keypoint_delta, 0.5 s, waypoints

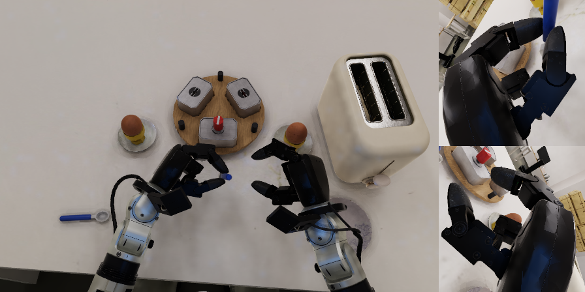R 70 568 238, -80 50 33, -1 -56 83, 38, tips 4 62 132, 2 109 128, -40 44 61. L 5 586 234, 94 31 -12, -23 37 -90, 8, tips -1 -80 128, -1 -93 130, -41 -42 56. Camera 677, 0 89 45, 100 0 0

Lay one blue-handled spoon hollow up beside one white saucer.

R501550482450370496476395485t501503499i501497500 L500500500502497507498503493t500500500i500500500
